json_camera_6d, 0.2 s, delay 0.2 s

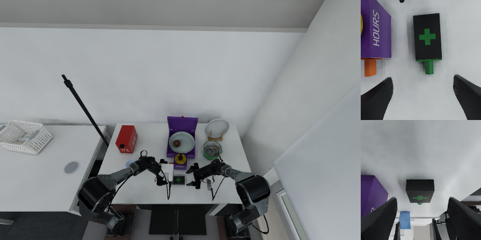R 49 352 867, -66 50 56, 0 75 -66, 65. L -84 333 863, 34 57 75, -2 80 -60, 79. Camera 934, 2 -66 -75
{"right": {"position": [0.049, 0.352, 0.867], "rotation": [0.754, 0.436, 0.491, 0.001, 0.747, -0.664], "gripper": 0.065}, "left": {"position": [-0.084, 0.333, 0.863], "rotation": [0.940, -0.191, -0.283, -0.018, 0.799, -0.601], "gripper": 0.079}}

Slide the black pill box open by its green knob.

{"right": {"position": [0.050, 0.351, 0.867], "rotation": [0.754, 0.436, 0.491, 0.000, 0.748, -0.664], "gripper": 0.066}, "left": {"position": [-0.083, 0.350, 0.866], "rotation": [0.938, -0.235, -0.255, 0.007, 0.749, -0.663], "gripper": 0.080}}
